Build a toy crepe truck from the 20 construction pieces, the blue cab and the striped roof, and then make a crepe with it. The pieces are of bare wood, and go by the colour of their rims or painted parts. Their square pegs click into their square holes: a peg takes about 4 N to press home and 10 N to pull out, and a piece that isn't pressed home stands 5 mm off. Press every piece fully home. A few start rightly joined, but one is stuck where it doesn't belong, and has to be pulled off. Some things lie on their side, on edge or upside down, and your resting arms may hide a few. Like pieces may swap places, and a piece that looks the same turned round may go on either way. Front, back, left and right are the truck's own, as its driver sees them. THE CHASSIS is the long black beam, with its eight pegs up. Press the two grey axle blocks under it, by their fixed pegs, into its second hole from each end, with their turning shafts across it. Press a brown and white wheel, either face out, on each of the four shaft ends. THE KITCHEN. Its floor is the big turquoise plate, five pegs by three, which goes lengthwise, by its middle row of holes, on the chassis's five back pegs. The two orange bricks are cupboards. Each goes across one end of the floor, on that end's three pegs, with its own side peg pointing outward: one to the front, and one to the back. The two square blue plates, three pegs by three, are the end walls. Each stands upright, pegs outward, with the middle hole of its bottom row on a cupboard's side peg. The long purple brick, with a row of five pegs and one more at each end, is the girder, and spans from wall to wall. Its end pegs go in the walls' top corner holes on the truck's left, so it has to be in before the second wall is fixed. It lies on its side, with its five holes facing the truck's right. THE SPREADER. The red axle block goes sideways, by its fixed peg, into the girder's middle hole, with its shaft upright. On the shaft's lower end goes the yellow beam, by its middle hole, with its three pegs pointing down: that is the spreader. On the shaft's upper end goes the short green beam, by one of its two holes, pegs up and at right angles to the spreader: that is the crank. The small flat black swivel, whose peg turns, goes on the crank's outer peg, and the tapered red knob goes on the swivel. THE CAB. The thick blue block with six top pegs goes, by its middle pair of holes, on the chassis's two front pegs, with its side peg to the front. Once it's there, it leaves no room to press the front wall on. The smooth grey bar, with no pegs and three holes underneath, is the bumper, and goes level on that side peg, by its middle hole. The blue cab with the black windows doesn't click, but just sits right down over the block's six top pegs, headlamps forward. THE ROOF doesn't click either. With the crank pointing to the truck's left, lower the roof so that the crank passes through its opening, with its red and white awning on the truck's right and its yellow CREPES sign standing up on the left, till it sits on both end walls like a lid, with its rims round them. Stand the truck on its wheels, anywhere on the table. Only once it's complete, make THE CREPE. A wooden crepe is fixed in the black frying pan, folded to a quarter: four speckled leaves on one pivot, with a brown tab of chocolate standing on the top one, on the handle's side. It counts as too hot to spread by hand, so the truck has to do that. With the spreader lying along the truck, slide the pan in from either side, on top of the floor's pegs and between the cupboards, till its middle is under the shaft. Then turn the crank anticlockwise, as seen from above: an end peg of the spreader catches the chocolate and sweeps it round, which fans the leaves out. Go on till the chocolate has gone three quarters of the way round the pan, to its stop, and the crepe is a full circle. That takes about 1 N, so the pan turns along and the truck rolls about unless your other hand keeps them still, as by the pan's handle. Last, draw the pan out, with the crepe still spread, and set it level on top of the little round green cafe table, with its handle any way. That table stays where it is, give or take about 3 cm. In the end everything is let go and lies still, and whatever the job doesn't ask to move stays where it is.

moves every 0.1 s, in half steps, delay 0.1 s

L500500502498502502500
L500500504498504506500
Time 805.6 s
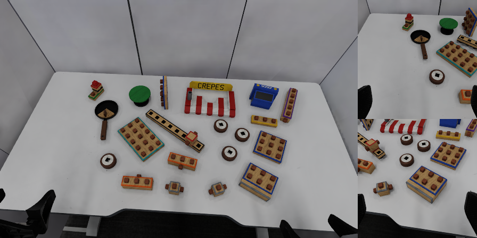C556 R563619268487552584599506512099 L421612283504549587600501495099

L501498508497508508500
L501498510497512512500
L501496514495514514488
L501492518495516518488
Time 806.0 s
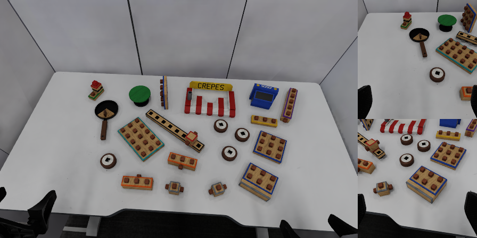C556 R563619268487552584599506512099 L421612284505551586599505491097

L504490522496522522494
L506490526496526526500
L510490531496532532500
L513490533495534535500
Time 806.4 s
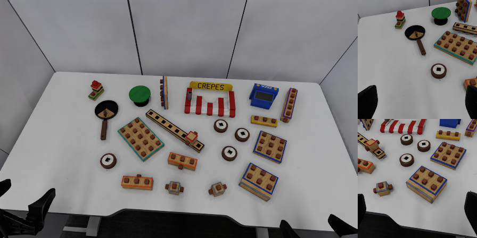C556 R563619268487552584599506512099 L422612287509555583596516479088

L517490535497536536500
L519490535497536536500
L521492537499536536500
L525494536499538534500
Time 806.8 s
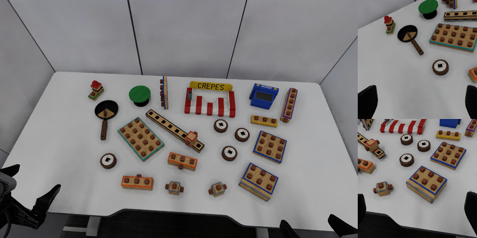C556 R563619268487552584599506512099 L426612292514560578586533460088

L527494536501538534500
L529496534501538534500
L529500534501536536500
L529504534501536536500
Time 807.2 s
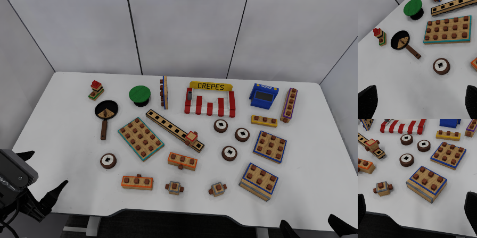C556 R563619268487552584599506512099 L430613296518565574568547443088

L526510532501534538500
L522512532503532538500
L522514530503532538500
L522516530503534538500
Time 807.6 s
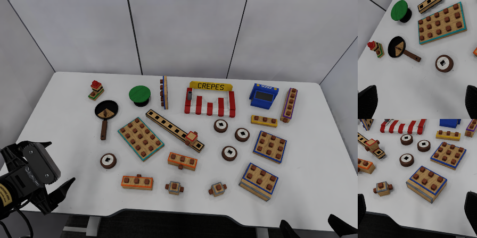C556 R563619268487552584599506512099 L435615300518569570545558432088

L526520528501536538500
L528522526501536538500
L530522524501536538500
L530522524501536538500
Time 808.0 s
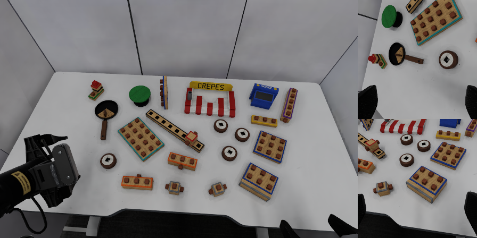C556 R563619268487552584599506512099 L439619304516572567519565426088

L530524522503536538500
L530524520503538536500
L532524520503538536500
L531530516501538536500
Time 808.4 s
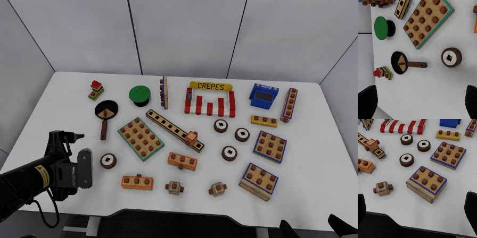C556 R563619268487552584599506512099 L443623307514575565491566426088

L533532514501538536500
L533532514501538536500
L533532510501540536500
L533534508501540534500
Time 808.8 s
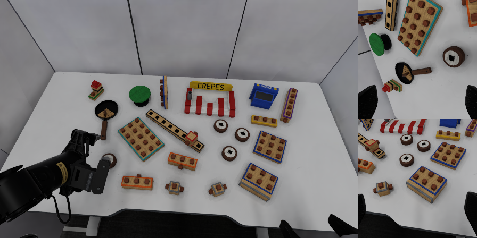C556 R563619268487552584599506512099 L448628308513577562464562430088

L534540501499540534500
L534544499499540534500
L534546495499542534500
L532546494499542534500
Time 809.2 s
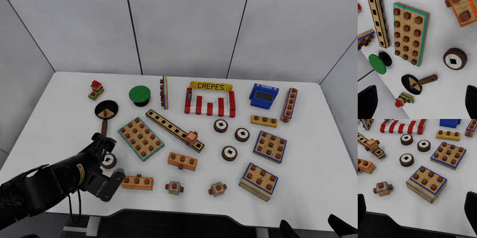C556 R563619268487552584599506512099 L453634308512580559439553441088

L531546490499542534500
L529548488497540534500
L527548486497542534500
L527548486499542534500
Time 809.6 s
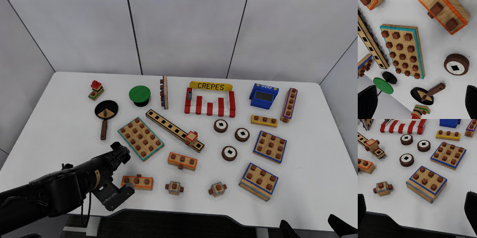C556 R563619268487552584599506512099 L458641306510583556419539456088

L525548484498542532500
L525546482498542532500
L523546480498542532500
L523546480498544532500
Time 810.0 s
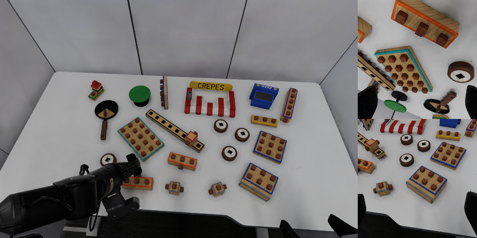C556 R563619268487552584599506512099 L462649303508585552406524475088

L519546481498542532500
L516544479498540530500
L513540483498534526500
L509536487500530522500
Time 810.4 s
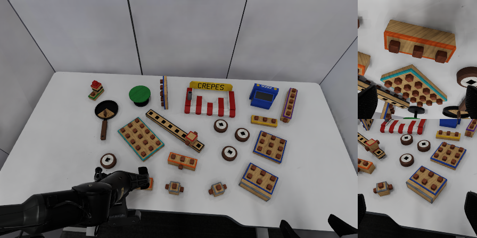C556 R563619268487552584599506512099 L465655300506586550401509496088

L506534494499522516500
L502532498499516514500
L502528500499512510500
L500524502501508508500
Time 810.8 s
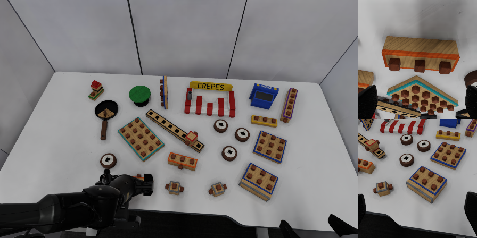C556 R563619268487552584599506512099 L466660299505587549400502507088

L496522502500506506500
L494524504498504506500
L494524504498502506500
L494520504
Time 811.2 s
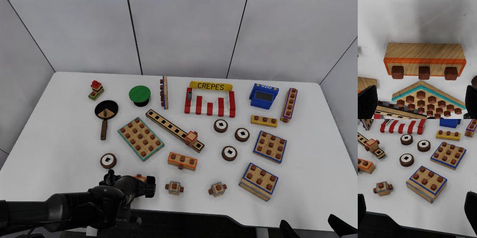C556 R563619268487552584599506512099 L467663300506587549401501512088

L492514503
L492510501
L490510499
L490510499
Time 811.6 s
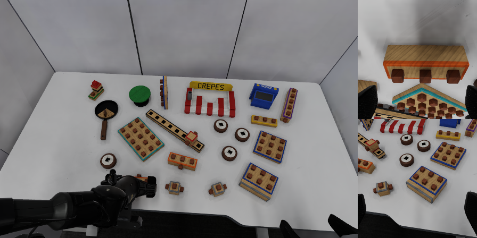C556 R563619268487552584599506512099 L468664300506587549401500512088

L490508499
L494506500
L496504500
hold
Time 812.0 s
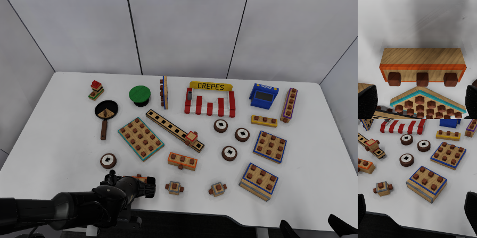C556 R563619268487552584599506512099 L467665300505587548401499512088

hold
hold
hold
L498508504
L499514508498502502500
